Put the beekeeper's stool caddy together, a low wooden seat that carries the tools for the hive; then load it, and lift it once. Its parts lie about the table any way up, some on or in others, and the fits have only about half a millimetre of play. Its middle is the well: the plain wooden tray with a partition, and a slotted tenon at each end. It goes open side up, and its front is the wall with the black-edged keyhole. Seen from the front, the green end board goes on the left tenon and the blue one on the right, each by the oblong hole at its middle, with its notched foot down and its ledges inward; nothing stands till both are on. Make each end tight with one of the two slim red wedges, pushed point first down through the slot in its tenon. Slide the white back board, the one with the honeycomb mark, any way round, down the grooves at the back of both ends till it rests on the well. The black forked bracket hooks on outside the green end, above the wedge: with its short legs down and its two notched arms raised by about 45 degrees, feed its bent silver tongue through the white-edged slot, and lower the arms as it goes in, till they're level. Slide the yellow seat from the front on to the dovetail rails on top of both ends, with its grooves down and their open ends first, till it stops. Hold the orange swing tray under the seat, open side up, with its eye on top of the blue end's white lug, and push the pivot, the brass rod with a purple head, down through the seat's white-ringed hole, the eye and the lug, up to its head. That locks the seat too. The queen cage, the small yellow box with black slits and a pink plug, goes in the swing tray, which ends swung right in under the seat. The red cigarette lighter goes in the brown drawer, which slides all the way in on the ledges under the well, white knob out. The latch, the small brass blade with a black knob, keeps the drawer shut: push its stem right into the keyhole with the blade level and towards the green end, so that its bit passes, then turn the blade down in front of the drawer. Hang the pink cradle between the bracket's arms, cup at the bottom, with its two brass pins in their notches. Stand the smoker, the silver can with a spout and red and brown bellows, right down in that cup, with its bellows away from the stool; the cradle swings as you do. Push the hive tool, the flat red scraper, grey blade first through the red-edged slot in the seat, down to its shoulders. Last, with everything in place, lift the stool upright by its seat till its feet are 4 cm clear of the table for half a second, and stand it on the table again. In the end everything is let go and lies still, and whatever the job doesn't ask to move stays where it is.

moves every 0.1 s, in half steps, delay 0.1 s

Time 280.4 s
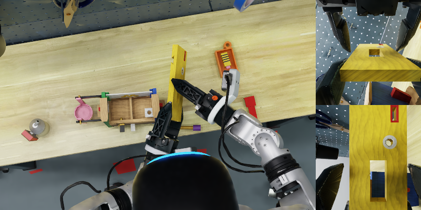C581 R515723301424524561533594505080e569697235 L513729287535483592536593504070e468704229

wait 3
R517492489502500500500 L494494498486504495490
R534484476504500498500 L486490497473506490490
R535468482519498491500 L480488497463508485490
R522452496531494486500 L484488497461510481490
R507452509541492481500 L484490495461512479490
R503460512542492479500 L484490493464514477490
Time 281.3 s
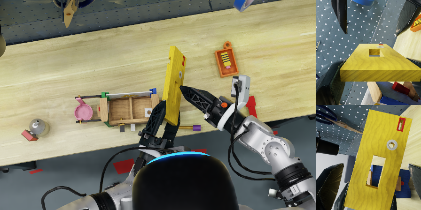C581 R520718298424522561541589519080e573695231 L510727286541501591544587479070e458700227

R499466512542492479500 L487488491466516475490
R497468510542488479500 L487486489468518474490
R495468508544486479500 L487486487470520472490
R496470506544486479500 L485484485472522470490
R494472504542486479500 L487480485478524468490
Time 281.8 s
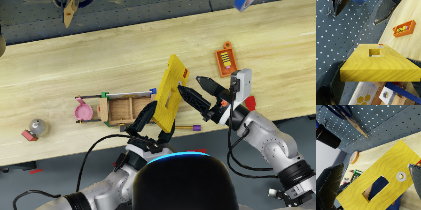C581 R519711299422515561549575545080e575694232 L507725282553514584553572455070e449694226

R492474503542484479500 L485476485482526469490
R492474501541482481500 L485478485488530469490
R492476499541482481500 L479482484492530471490
R494480500539480481500 L479484482498532472490
R492482497540480479500 L477490478500534474490
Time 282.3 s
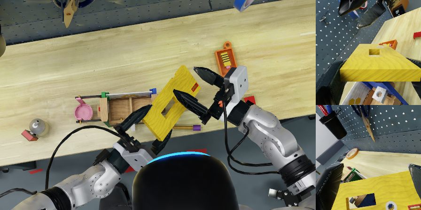C581 R516706298416509554550550570080e576693235 L505721278572508568555554436070e443688228

R492486495538478479500 L481494487501522482490
R492488493538478479500 L486496495501510492490
R492490493537478481500 L490498503
R492490493537478481500 L492498505
R495494492536476479500 L491498507
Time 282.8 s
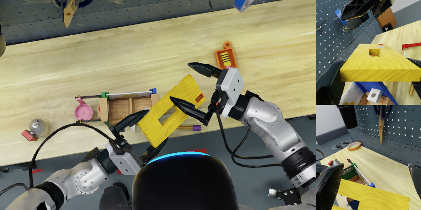C581 R513703296409508541542522588080e577691239 L503720275581500558551549429070e444689229

R495496492536474479500 L491498507
R497500490534474478500 L491498507
R497502490534474478500 L494498506
R499504490534474476500 L496498504
R497504490534474476500 L498500504
